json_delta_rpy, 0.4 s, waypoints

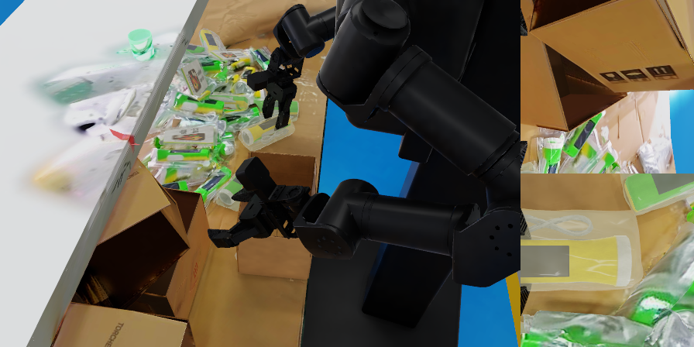R 274 -237 55, 12 16 -98, 82 -58 1, 40. L 238 276 256, 81 -13 -58, -16 -99 0, 95. Camera -46 796 1082, 21 -61 -76, -94 -33 0

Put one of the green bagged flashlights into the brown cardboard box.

{"right": {"position": {"x": -42.7, "y": 84.1, "z": 128.8}, "rotation": {"roll": 0.6, "pitch": -0.1, "yaw": 11.6}, "grip": 0.00}, "left": {"position": {"x": 0.0, "y": -0.2, "z": 0.0}, "rotation": {"roll": 0.1, "pitch": 0.1, "yaw": 0.0}}}
